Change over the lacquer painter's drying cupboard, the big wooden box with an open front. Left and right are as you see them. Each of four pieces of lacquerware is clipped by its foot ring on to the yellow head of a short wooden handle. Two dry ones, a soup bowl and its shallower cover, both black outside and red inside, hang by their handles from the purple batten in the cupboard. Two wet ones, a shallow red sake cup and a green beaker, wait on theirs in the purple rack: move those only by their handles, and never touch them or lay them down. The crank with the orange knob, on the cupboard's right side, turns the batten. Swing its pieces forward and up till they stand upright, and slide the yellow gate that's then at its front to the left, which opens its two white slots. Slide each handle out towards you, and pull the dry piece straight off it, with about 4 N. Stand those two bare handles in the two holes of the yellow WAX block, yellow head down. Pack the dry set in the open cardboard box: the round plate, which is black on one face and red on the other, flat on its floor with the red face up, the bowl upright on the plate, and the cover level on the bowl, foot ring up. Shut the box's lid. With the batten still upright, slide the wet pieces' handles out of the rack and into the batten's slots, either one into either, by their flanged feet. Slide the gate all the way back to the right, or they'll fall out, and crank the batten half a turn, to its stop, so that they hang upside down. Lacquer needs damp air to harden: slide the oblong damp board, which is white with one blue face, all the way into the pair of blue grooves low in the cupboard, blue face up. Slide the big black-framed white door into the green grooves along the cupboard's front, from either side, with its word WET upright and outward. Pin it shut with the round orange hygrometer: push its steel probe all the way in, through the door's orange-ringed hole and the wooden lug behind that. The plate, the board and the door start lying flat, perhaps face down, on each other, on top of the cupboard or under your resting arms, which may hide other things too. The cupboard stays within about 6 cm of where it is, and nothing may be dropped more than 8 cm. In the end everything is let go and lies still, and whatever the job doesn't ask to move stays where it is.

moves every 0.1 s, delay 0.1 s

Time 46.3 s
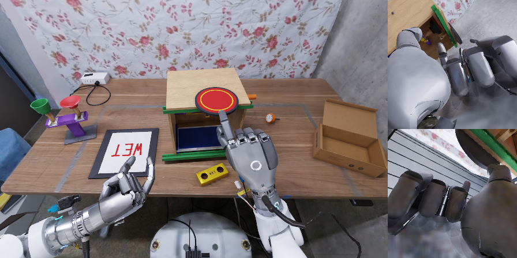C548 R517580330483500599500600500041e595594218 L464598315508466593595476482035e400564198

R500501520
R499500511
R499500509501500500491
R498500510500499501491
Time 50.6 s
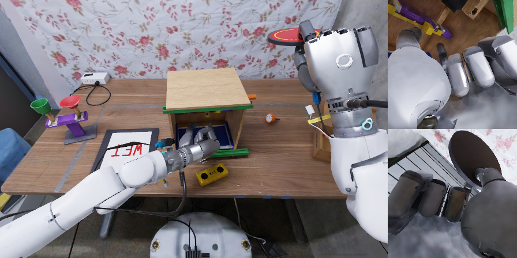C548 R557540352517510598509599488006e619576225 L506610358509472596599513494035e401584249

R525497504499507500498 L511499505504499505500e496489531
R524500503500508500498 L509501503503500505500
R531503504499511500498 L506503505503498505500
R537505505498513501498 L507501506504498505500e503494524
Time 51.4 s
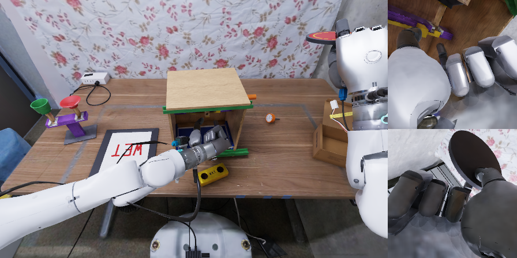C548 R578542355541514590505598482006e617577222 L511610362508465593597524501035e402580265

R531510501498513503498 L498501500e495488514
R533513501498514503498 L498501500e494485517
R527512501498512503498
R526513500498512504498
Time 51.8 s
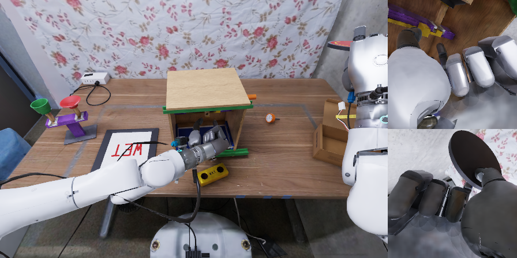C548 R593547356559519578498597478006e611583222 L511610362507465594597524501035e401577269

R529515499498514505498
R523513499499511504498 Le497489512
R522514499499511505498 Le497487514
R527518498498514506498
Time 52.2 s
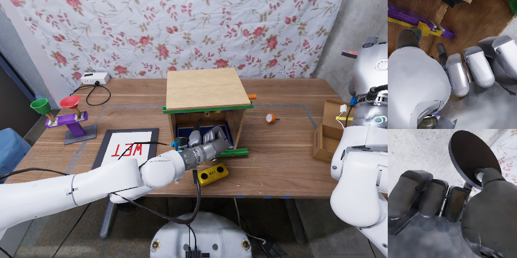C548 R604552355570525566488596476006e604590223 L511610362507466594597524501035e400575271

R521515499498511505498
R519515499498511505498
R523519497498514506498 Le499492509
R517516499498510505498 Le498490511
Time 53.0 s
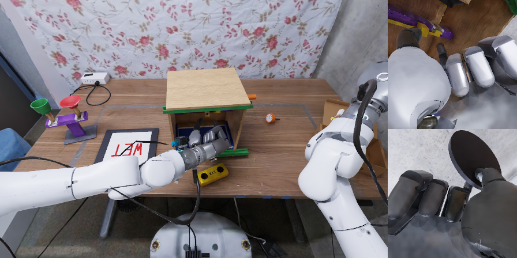C548 R621567353583541537464591479006e584601232 L511610362508465593597524501035e400571276

R522519497498514508498 Le499493508
R515515499498510506498 Le499491510
R515515499499510507498
R521521498499514510498
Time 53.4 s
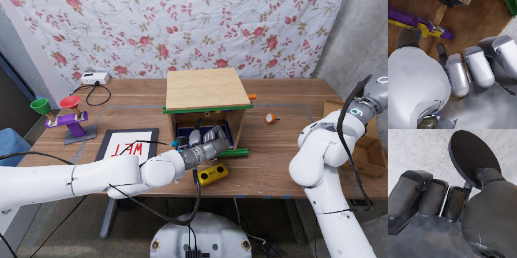C548 R627574352583550523453587483006e576603239 L511610362508465593597524501035e399569278

R524527499499515512498
R524525499499515512498
R523525499499515513498 Le500494507
R522525501500515513498 Le500493508
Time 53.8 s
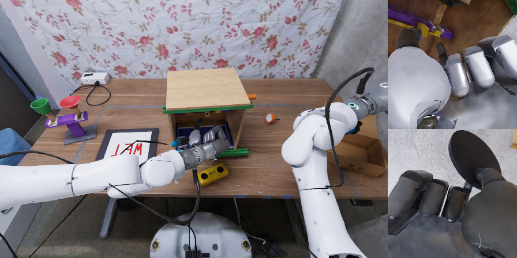C548 R635583351578562507439579491006e567604249 L511610362508465593597524501035e399569278

R522524502500515513498
R522525502499515514498
R522525503500514515498
R520523504500513514498
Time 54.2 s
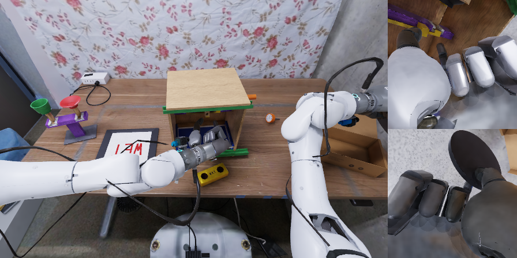C548 R644596352563577490423563506006e560600266 L511610362508465593597524501035e399567281

R513514503500509508498e492487528 Le500494506
R510511503501507507498e493488524 Le500493507
R510513503501506508498
R511511503500506508498
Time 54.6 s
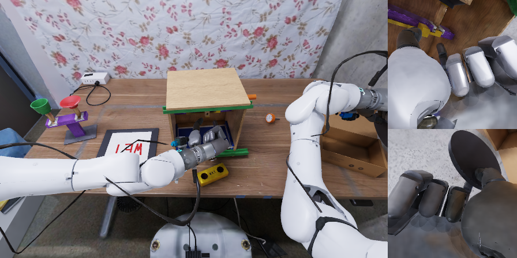C548 R649603353550585483416553516006e558595278 L511610362508465593597524501035e399565282

R508509503500505506498
R507504502501504504498
R506504501500503503498e497492512
R505504501500503503498e496492512 Le500494506
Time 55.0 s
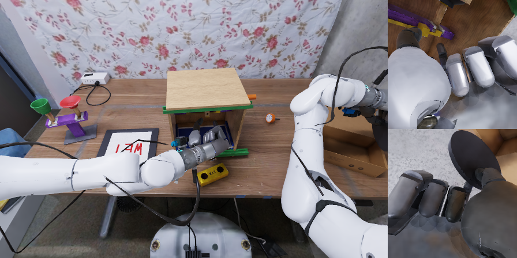C548 R652606354542588480414546521006e559592284 L511610362508465593597524501035e399565282

R504506502500503504498 Le501494507
R505505502500503504498
R505505502501503504498
R504502501501502502498
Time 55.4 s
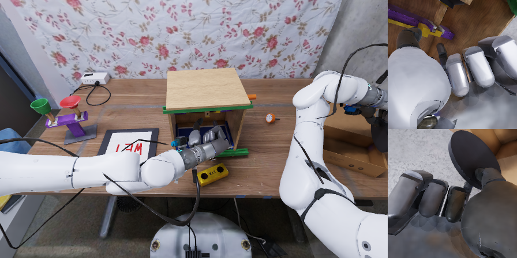C548 R653608355537590478412541524006e559589288 L511610362508465593597524501035e399564284

R503501500
hold
hold
hold
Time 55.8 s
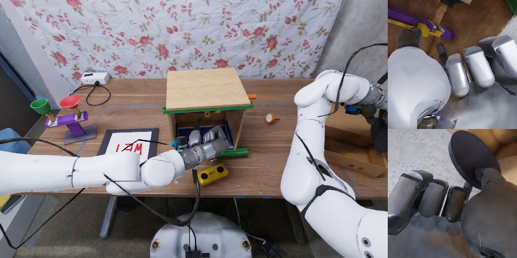C548 R654609355535591478412540525006e560588289 L511610362508465593597524501035e400564284

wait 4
R501514499 L501500510
R502529498502499501498 L501499519
R500529497 L500498518
R500526497 L499497515
R500528500 L498499514
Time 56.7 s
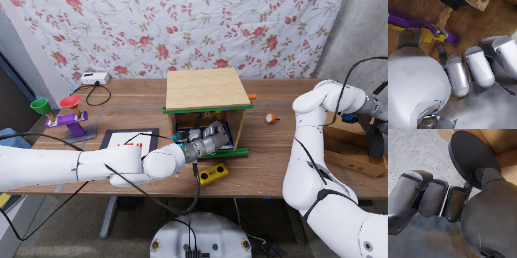C548 R655618355534592481411538526006e561589288 L511610368508465594597524501035e401563286

R499526499 L493499510
R498519499 L490499505
R499509500499500500538 L486501501e492490497
R499504501499500500538 L485500499e490489496
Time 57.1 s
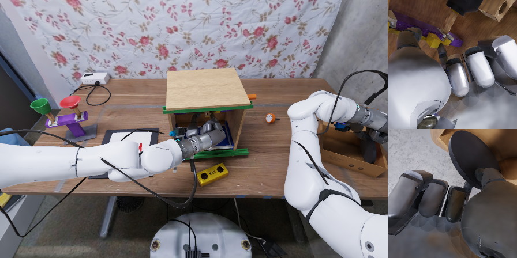C548 R655627355534592480411539526010e562589288 L508610371508465594597524501035e400562286

R500500501500500500522 L484500499
L485500499
R496503499501500501509 L488501500
R492506499501500503509 L491501500
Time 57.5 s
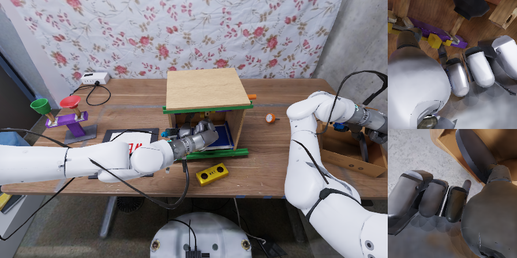C548 R655627355534592480411539525038e562589288 L504610370508465594597524501035e397559284

R487509498501499504516 L495500499
R486511498501499505513 L498500499
R486515497501500505516
R487518497501500505512
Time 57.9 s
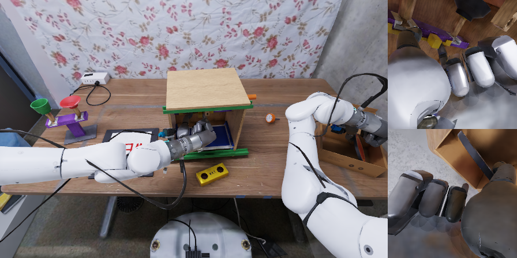C548 R651630354529594482409533526059e560590287 L502610370508465594597524501035e396558283

R486521498500500505506
R486522499500500504500
R487523500501500504500 Le500495504
R490520500501499504500 Le500494504
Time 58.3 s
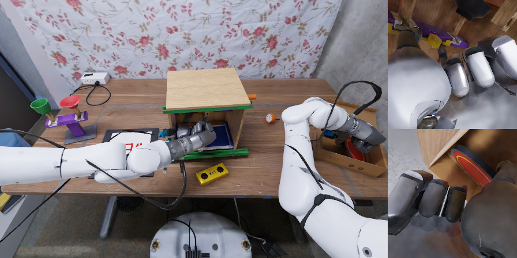C548 R646638354523596483408527527068e558591286 L502610370508465593597524501035e396558283

R493514500
R491509500
R488505502
R488504503
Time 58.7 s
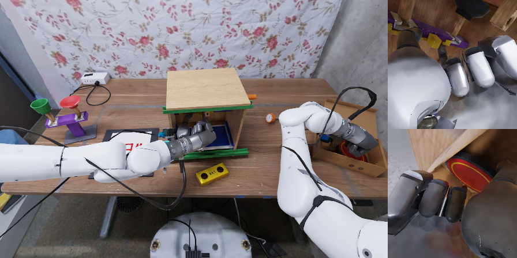C548 R643643354521597484407524527068e558591285 L502610370508465593597524501035e396557284

R493502503
R494499502
R493497502
R491496503
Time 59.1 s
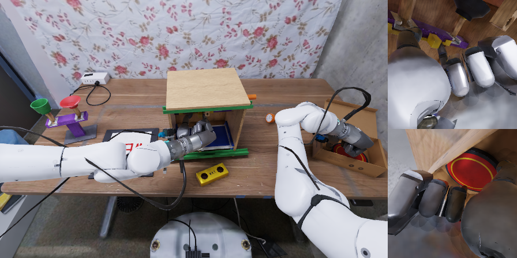C548 R641643354521596484407525526068e556590286 L502610370508465593597524501035e396557284

R492496503
R494498502
R496499501 Le500496504
R497500501 Le500496504
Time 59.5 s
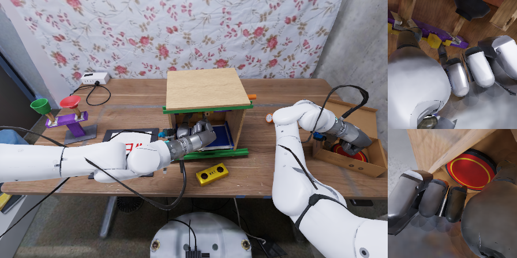C548 R639642355521596484407525526068e555590286 L502610370508465593597524501035e396557284

R498501501
R498501501
R498501501
hold
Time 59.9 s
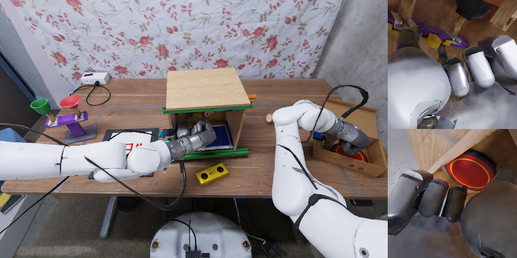C548 R638642355521597484407524526068e555590286 L502610370508465593597524501035e396556285

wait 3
L504500497
L508500494
L510500483
L512499473
L523495480500499494500
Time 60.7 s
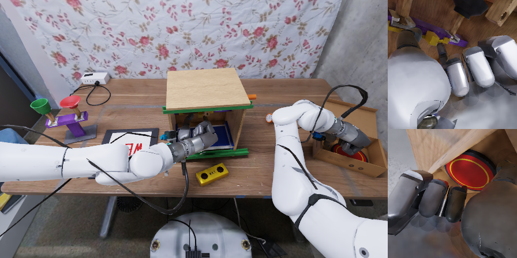C548 R638642355521597484407524526068e555590286 L503610367507465593597525502035e397557286

L531491492501496490500
L533487503502498489500
L527488508502501491500
L519489511502502493500
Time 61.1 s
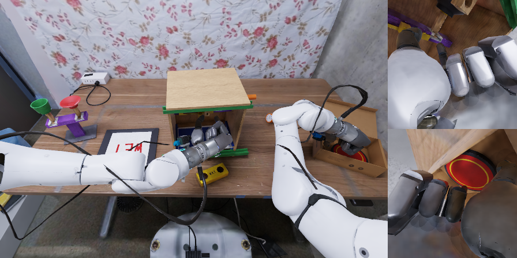C548 R638642355521597484407524526068e555590286 L512608364500464593599515506035e402563288

L516490509501502495500
L514492506501502496500
L511493503501501497500
L512490505501503495500
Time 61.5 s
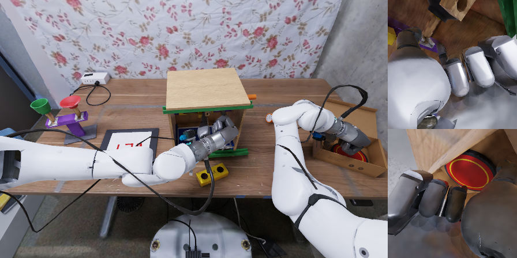C548 R638642355521597484407524526068e555590286 L517605369498462592600508505035e406565291

L514486508501505492500
L509489506501504494500
L505495501e502497504
L504498498e501497504
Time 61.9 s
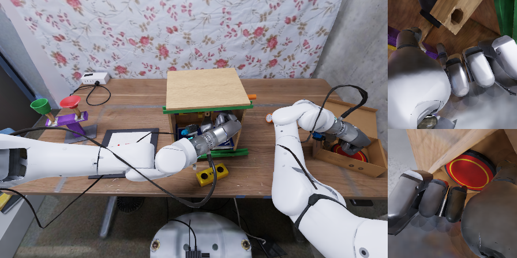C548 R638642355521597484407524526068e555590286 L520602372499461592600501501035e407565292

L504497498
L503497498
L503497498
L503497498
L503497498
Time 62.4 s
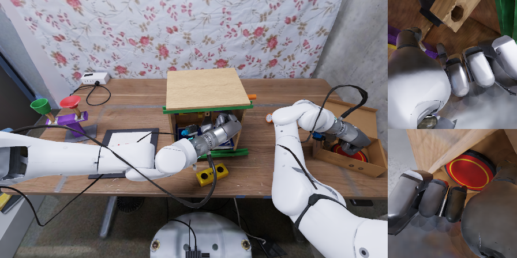C548 R638642355521597484407524526068e555590286 L521602372499461592600500501035e408564293

L502498499
L501498499
hold
hold
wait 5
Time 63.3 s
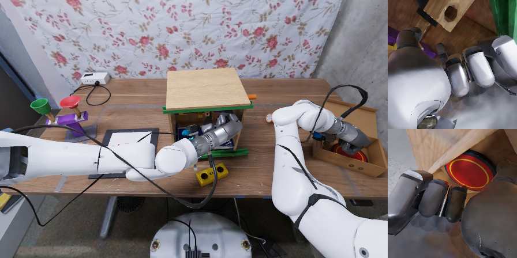C548 R638642355520597484407524526068e555590286 L521601371500461592600500500035e408564293

L500499510
L500498520
L499497525
L499497523
L499499517500500500486
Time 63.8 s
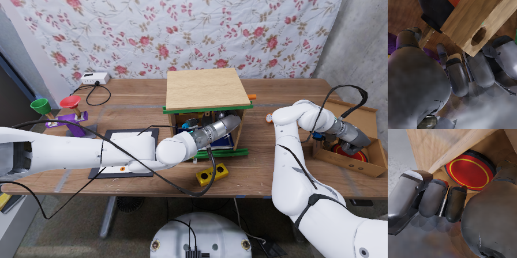C548 R638642355520597484407524526068e555590286 L521600378500461592600500500035e409564294

L499500513500500500486
L500500507500500500477
L501500503500500500481
L501500501499500500488
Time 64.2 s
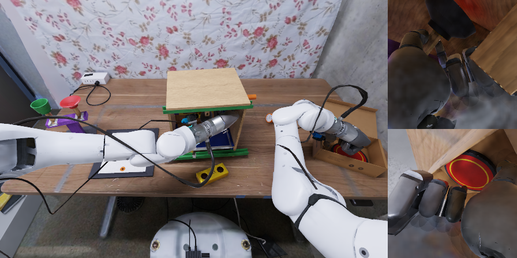C548 R638642355520597484407524526068e555590286 L521600382500461592600500500015e410563296

L501500500499500500488
L501501498500500500488
L502502496
L502502491
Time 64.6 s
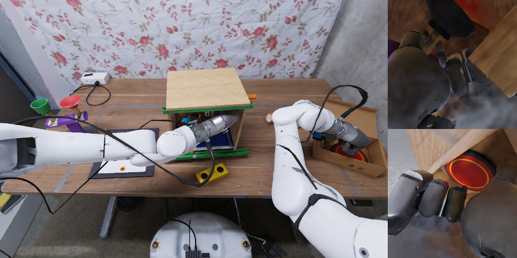C548 R638642355520597484407524526068e555590286 L521600382500461592600500500014e410563296

L503502488
L503502489
L503502490
L503502490
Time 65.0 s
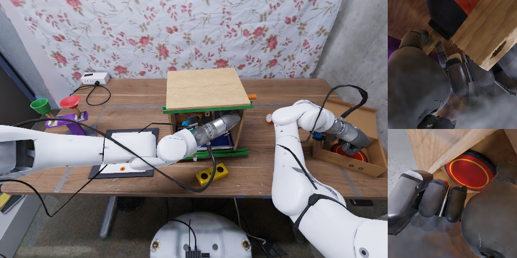C548 R638642355520597484407524526068e555590286 L521600379499461592600500501014e410564295

L503502489
L503502489
L502502490
L500502494
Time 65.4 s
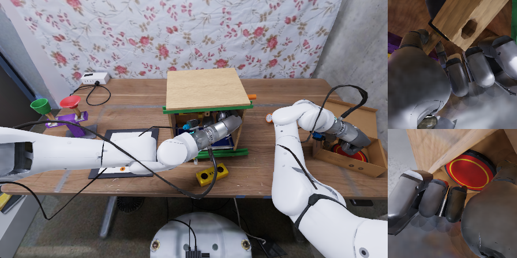C548 R638642355520597484407524526068e555590286 L522600376500461592600500500014e409564294

L499502498
hold
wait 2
R499485500 L500502494
R498470500 L501502488
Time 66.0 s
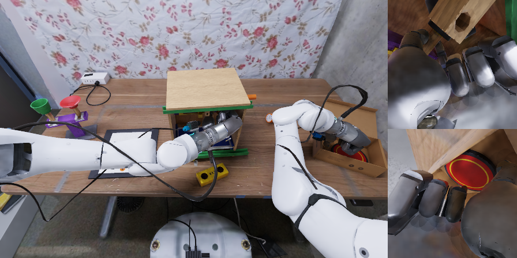C548 R638641355521596484407524526068e555590286 L522601374500461592600500500014e409564294

R500476501 L501502490
R501478499 L501504487
R501471498 L501507483
R502468500 L502509481
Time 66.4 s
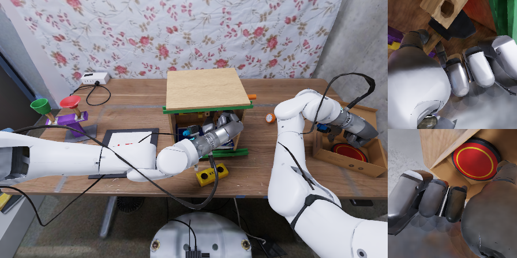C548 R637631355521596483407524526068e552590285 L522601370500460592600500500014e408565293

R501472500502495502500 L502508474
R500475500503489503500 L503506467
R502480497503491500500 L504506471
R502482496502491500500 L503505471
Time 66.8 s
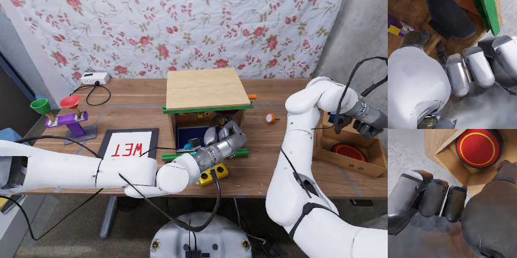C548 R637621356519597487404521519068e551592282 L523603361500460592600500501014e408567290

R500482498502488501500 L502502468e499501498
R502481497502489500500 L503503466e500501499
R501483497502488499500 L505501465
R499485497503486499500 L504498464
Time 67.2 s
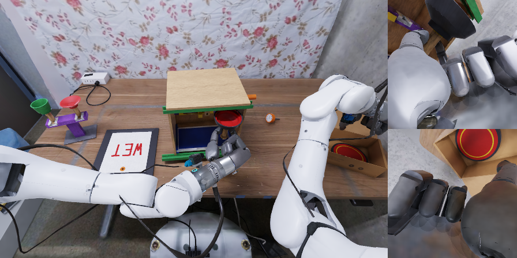C548 R636614356519598494402519503068e553597273 L524605348499461592600500501014e407569289

R500487496502488499500 L505499467
R500488496502487499500 L504501480496500505490e504496508
R498488497502483499500 L504501491493499510490e507490516
R499489493502482498500 L506495495492499512490
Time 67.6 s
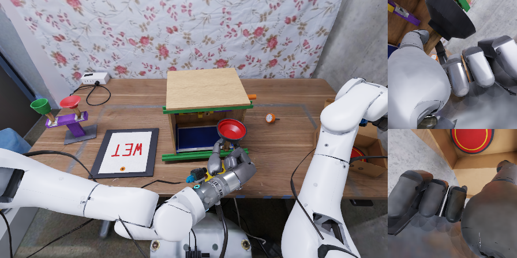C548 R634609357518598502403518482068e557601264 L524606338501465594600506501014e408569289

R498491492502483498500 L507493495492498513490
R497494492502483498525 L509491495492499513490
R496496493501482498525 L512490496491500512490
R495498491501482497511 L513489497490501511490
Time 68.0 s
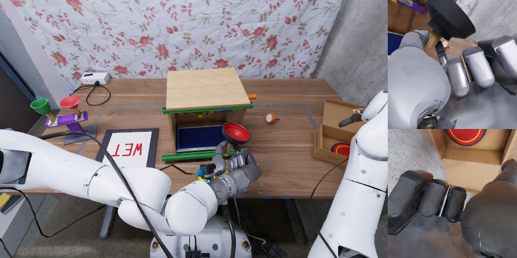C548 R631607356517598511412520458086e564604251 L526608335504480598596527501014e414567296

R494498491501483497500 L513488498490501510490
R492500490500483497500 L511485498490504506490
R490500491500482497500 L509484496489507503490
R489501490500482496500 L503484494492511497490
